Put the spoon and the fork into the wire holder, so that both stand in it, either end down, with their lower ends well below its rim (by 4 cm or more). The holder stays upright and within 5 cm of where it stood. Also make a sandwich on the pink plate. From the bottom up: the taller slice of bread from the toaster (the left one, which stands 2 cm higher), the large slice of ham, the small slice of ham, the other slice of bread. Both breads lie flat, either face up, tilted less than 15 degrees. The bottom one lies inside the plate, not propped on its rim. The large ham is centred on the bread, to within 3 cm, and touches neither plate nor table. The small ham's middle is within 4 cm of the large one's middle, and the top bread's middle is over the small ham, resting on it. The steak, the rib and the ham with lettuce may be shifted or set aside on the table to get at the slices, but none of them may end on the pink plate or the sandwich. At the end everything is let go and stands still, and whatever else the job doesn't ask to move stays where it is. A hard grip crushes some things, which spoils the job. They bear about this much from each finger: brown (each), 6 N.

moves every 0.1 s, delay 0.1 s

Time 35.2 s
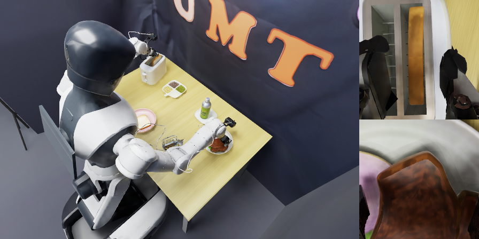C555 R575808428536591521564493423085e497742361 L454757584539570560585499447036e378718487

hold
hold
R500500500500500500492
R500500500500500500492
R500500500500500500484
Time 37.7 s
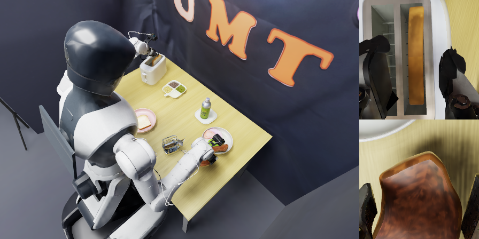C555 R549797392529591530564505423072e474754320 L454757584539570560585499447035e378718487

R496533496e500497490
R499526496
R498521497
R499512498
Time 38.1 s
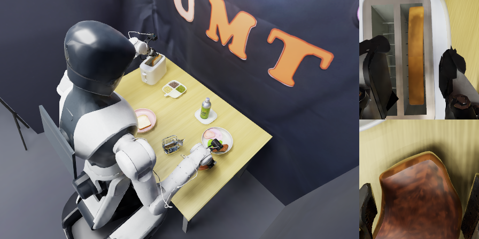C555 R548808391529591530563505423072e473754317 L454757584539570560585499447035e378718487

R498506499
R499503500
R499502500
R499502500
R499502500
R499502500
hold
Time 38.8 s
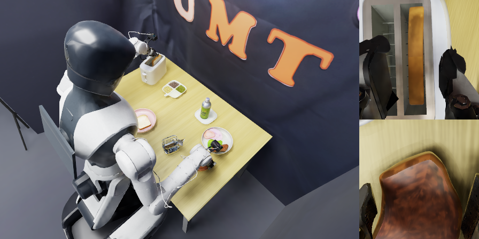C555 R548810390529591530563505423072e473754317 L454757584539570560585499447035e378718487

hold
hold
R500499500500500500525
R500498500500500500525
R500492500500500500519
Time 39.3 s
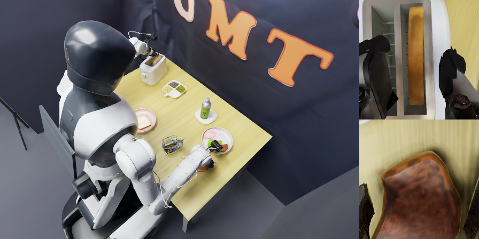C555 R547810390529591530563505423085e473754317 L454757584539570560585499447035e378718487

R500486500
R502470501
R503458501e517493490
R507453513502494497500e526491492
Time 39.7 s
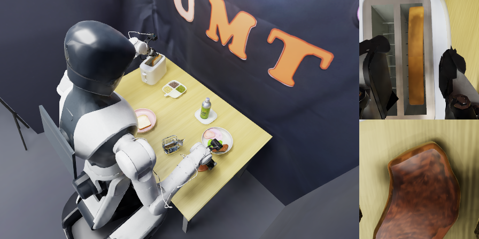C555 R546803390527592529563506422096e474753317 L454757584539570560585499447035e378718487

R508457523502488495500
R509471539503481493500
R512483550504475492500e535490512
R513492555504473492500e539488516
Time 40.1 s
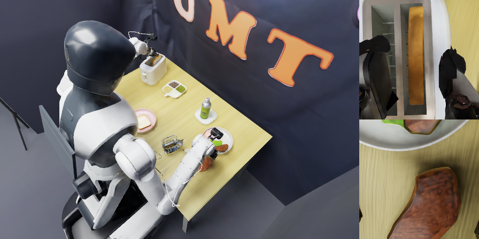C555 R549790402526589538578504437096e484750318 L454757584539570560585499447035e378718487

R515494555503472491500
R513494555503473492500
R513494552503475493500
R511494545503479494500
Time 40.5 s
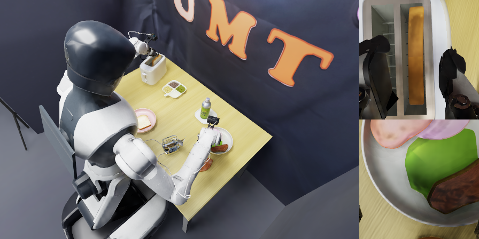C555 R553788424518584552596496473096e497746327 L454757584539570560585499447035e378718487

R509495537503483495500
R507496525502488496500
R506497517501492498500
R504498509501496499500
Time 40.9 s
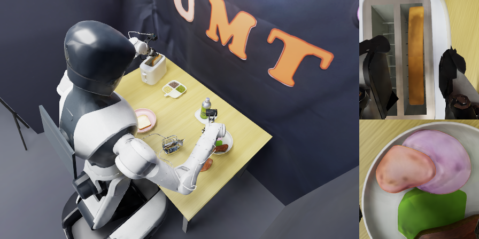C555 R555787438510581558599491495096e504743336 L454757584539570560585499447035e378718487

R502498504
hold
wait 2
R500509496498496498500
R500517492496492497500
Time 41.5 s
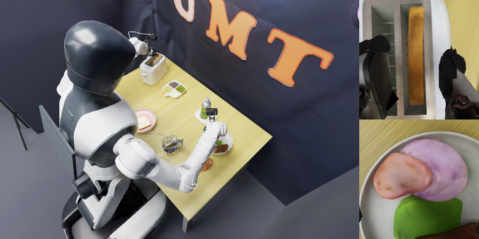C555 R556787439509580559599490498096e505742337 L454757584539570560585499447035e378718487

R501532485493488496500
R502539483492485494500
R501539486494489496500
R501533492497495498500
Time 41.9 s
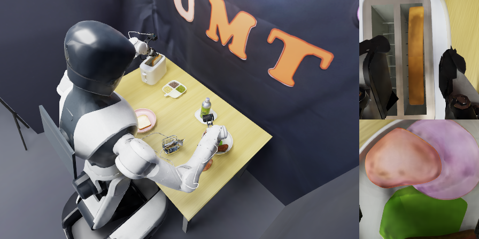C555 R555799435505584554597484517096e506741337 L454757584539570560585499447035e378718487

R502522496499500499500
R501515499499503500500e503497500
R501507502500509501500e501499500
R504503501499512500500
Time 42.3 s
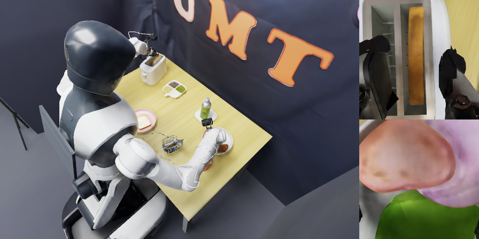C555 R556808434507585552597483515096e506741337 L454757584539570560585499447035e378718487

R503499503500514500500
R500499506501513500500
R501499505501513500500
R502499504500514500500
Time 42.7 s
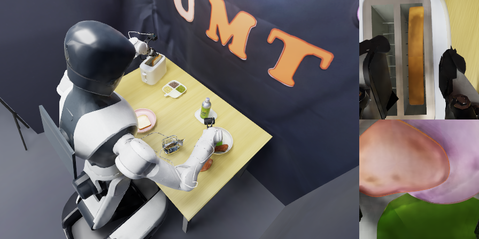C555 R558808435517585549598483496096e504742338 L454757584539570560585499447035e378718487

R502498505500514501500
R502498505501514501500
R503498504501514500500
R502499503500514500500
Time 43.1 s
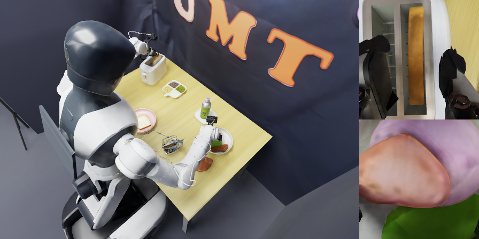C555 R560808436527585544595483475096e501744342 L454757584539570560585499447035e378718487

R502499504500514500500
R503499504501514500500
R503500502500511500500
R502501500500508501500
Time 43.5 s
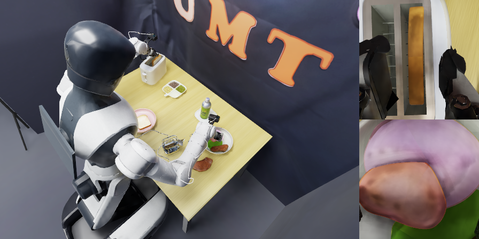C555 R561808437536585539588483457096e498746345 L454757584539570560585499447035e378718487

R502500500500505501500
hold
hold
hold
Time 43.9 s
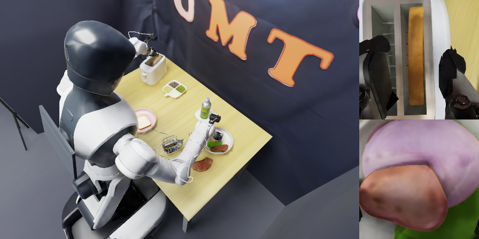C555 R562808437537585536586483452096e497746347 L454757584539570560585499447035e378718487

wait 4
R502500500500504500500
R503500500500508500500
R504499501500510499500
R504500500500512499500
R504500500499511499500
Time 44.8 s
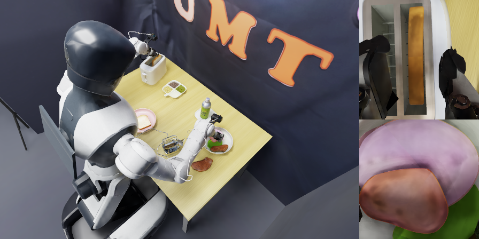C555 R564808436542585531579482441096e496746350 L454757584539570560585499447035e378718487

R504501499499508499500
R505500497499507499500
R505501494499507499500
R505500492498504498500
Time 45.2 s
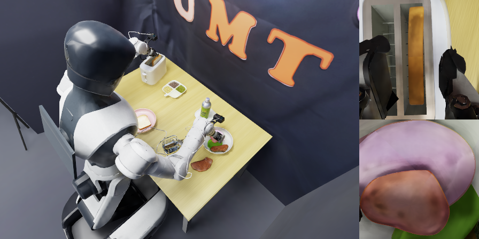C555 R565808435547585524571480432096e495746353 L454757584539570560585499447035e378718487

R505499490
R502491495
R500482500501500500500
R503481508507502503500
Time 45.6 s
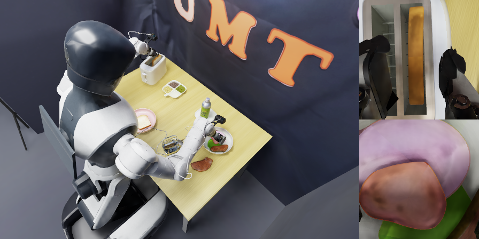C555 R567806432548585521569478431096e496746352 L454757584539570560585499447035e378718487

R508485511511504505500
R509489509510503505500
R506493507507502504500
R503498503503501502500
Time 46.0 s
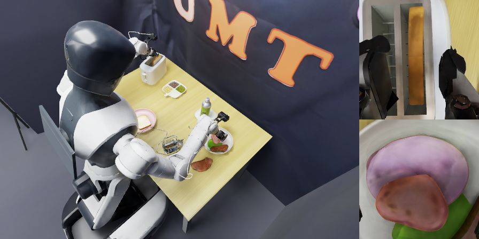C555 R569801436544585530567491426096e496745352 L454757584539570560585499447035e378718487

hold
hold
hold
hold
R503507503501499504511
